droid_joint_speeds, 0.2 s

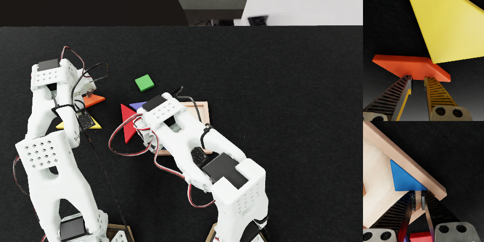R joints -37 26 -2 67 103, 177 28 18, 0 0 -100, -73 68 0, 0. L joints -22 53 -47 66 103, 301 215 15, 30 8 -95, -43 90 -5, 9. Camera 31 -8 455, 43 -3 -90, -1 -100 2

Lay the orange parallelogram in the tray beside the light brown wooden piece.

[0.00, 0.00, 0.00, 0.00, 0.00, 1.00, 0.00, -0.02, 0.05, -0.02, 0.00, 0.92]
